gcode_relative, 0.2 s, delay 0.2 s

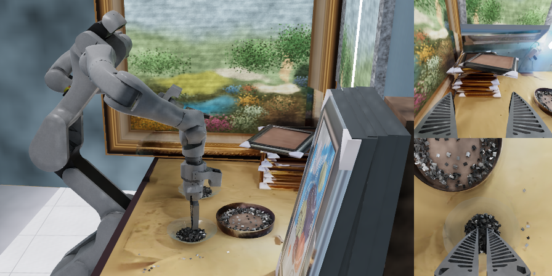R 355 -284 54, 0 -1 -100, 27 -96 1, 14. L 339 255 261, 93 -1 -37, -1 -100 1, 119. Camera 548 -1768 924, -9 93 -34, 99 10 0

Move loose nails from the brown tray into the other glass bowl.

T1 G91 G1 X-1.1 Y-1.5 Z-1.2 A0.0 B-0.2 C0.0 S11.4
